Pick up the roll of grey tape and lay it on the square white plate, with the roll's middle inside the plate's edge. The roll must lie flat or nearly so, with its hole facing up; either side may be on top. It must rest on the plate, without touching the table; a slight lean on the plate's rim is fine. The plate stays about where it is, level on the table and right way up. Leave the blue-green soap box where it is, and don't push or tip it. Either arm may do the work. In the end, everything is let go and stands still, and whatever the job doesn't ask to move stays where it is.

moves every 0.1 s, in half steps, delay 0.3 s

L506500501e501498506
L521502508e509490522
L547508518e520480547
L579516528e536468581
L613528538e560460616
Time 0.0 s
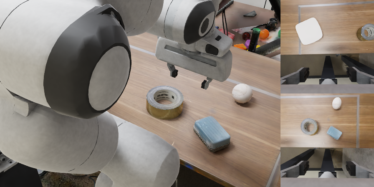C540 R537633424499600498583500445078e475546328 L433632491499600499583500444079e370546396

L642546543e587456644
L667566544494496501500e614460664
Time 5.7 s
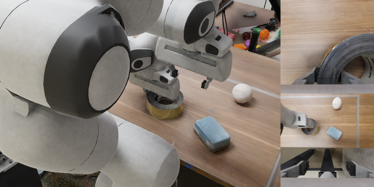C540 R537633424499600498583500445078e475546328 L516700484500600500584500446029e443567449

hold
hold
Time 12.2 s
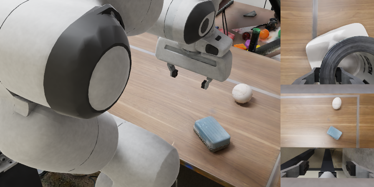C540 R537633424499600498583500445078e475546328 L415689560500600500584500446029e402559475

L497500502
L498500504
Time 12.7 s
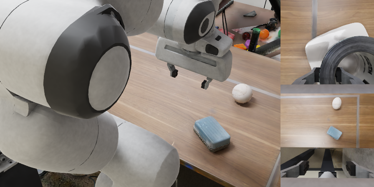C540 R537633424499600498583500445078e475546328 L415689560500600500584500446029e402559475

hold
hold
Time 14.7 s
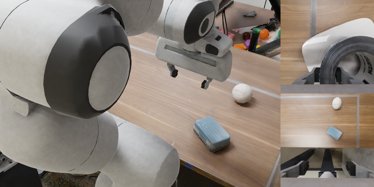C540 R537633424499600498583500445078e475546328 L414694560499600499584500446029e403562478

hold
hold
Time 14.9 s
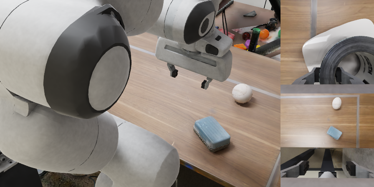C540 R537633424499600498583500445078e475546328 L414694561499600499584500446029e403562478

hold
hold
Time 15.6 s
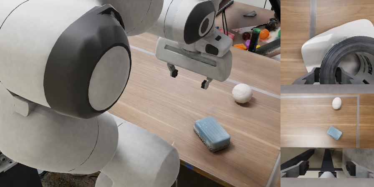C540 R537633424499600498583500445078e475546328 L415694561500600500584500446029e403562478

L500502496500500500508
L500502496500502500505
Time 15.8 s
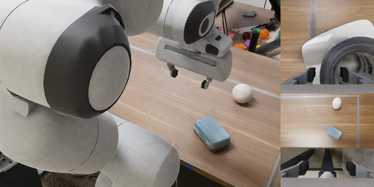C540 R537633424499600498583500445078e475546328 L415694561500600500584500446061e403562479

L500502496
L500502496
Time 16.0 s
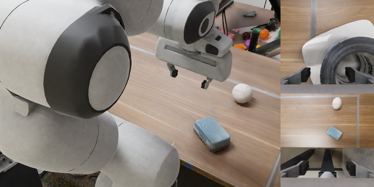C540 R537633424499600498583500445078e475546328 L415694561500600500584500446075e403562479

L498502497
L498488497
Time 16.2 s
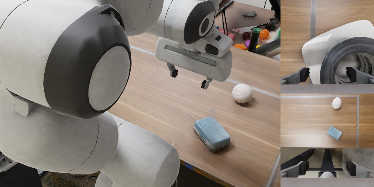C540 R537633424499600498583500445078e475546328 L415694561500600500584500446077e403562479

L498476497
L498444497
L497416495
L496392493
L494376490
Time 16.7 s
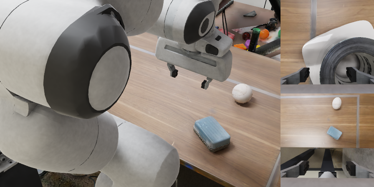C540 R537633424499600498583500445078e475546328 L415693561500600501584500446077e403562478

L492384486
L489398483496500505500
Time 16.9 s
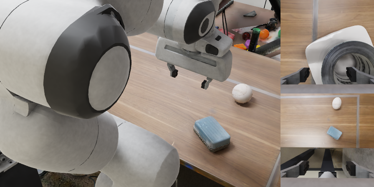C540 R537633424499600498583500445078e475546328 L416688562501600501584500446077e402559476

L489434483496500505500
L491466482495500508500
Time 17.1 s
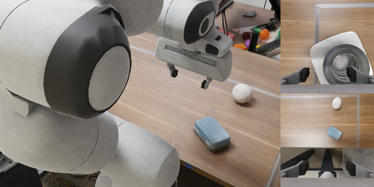C540 R537633424499600498583500445078e475546328 L416680563502600501584499446077e401556471

L492490484495500508500
L493500488495500508500
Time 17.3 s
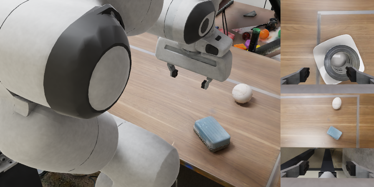C540 R537633424499600498583500445078e475546328 L416672562503600502584498446077e399553467

L494502490495498508500
L495500492497498507500
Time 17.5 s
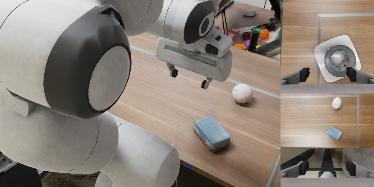C540 R537633424499600498583500445078e475546328 L415669562503600502584498445077e399551465

L497498495497498507500
L498498497
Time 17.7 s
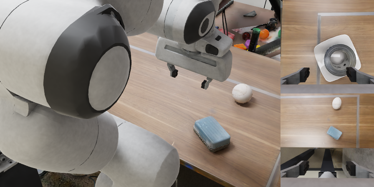C540 R537633424499600498583500445078e475546328 L415669561503600501584498445077e399551465

hold
L500496500
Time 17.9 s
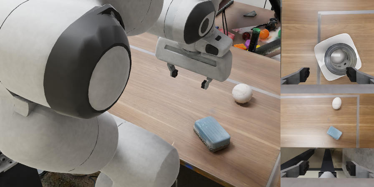C540 R537633424499600498583500445078e475546328 L415670561501600500584499445077e399551465

L499496503
L499496503
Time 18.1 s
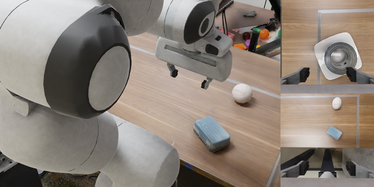C540 R537633424499600498583500445078e475546328 L415670560500600500584500446077e399551465

hold
hold
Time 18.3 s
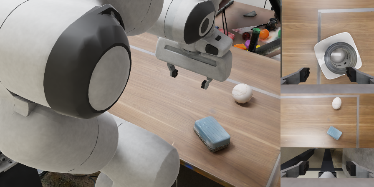C540 R537633424499600498583500445078e475546328 L415670560499600499584500446077e399551465

hold
hold
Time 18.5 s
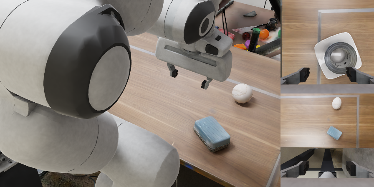C540 R537633424499600498583500445078e475546328 L414669560499600499584500446077e399551465

hold
hold
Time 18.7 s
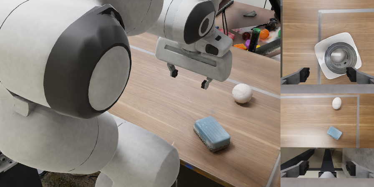C540 R537633424499600498583500445078e475546328 L414669560499600500584500446077e399551465

hold
hold
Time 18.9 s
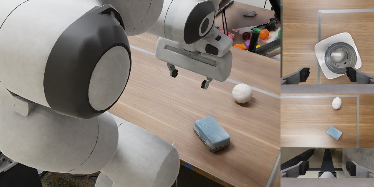C540 R537633424499600498583500445078e475546328 L414669560499600500584500446077e399551465

hold
hold
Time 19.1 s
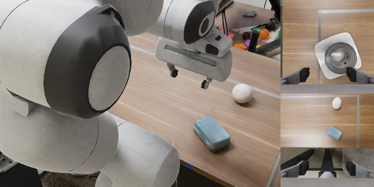C540 R537633424499600498583500445078e475546328 L414669560499600500584500446077e399551465

hold
hold
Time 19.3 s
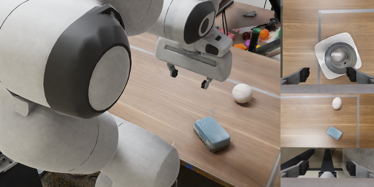C540 R537633424499600498583500445078e475546328 L415669560499600500584500446077e399551465

hold
hold
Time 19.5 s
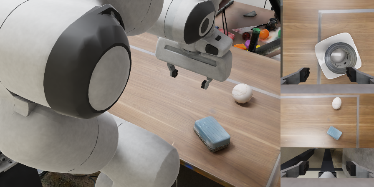C540 R537633424499600498583500445078e475546328 L415669560499600500584500446077e399551465

hold
hold
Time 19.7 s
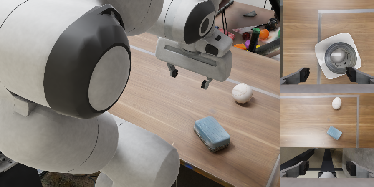C540 R537633424499600498583500445078e475546328 L415669560499600500584500446077e399551465

done
